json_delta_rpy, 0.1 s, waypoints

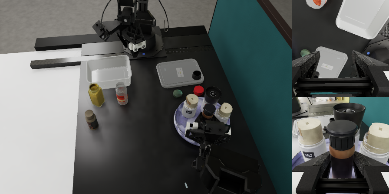R 183 -42 73, 26 96 -13, 96 -27 0, 35. L -76 194 216, -1 0 -100, -41 91 1, 58. Camera -98 -466 815, 7 59 -81, 99 -12 0

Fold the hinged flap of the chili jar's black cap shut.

{"right": {"position": {"x": -3.4, "y": 4.2, "z": -1.1}, "rotation": {"roll": 0.4, "pitch": -0.7, "yaw": 1.2}, "grip": 0.42}, "left": {"position": {"x": -0.2, "y": 0.1, "z": -0.5}, "rotation": {"roll": -0.1, "pitch": -0.7, "yaw": -0.1}, "grip": 1.00}}
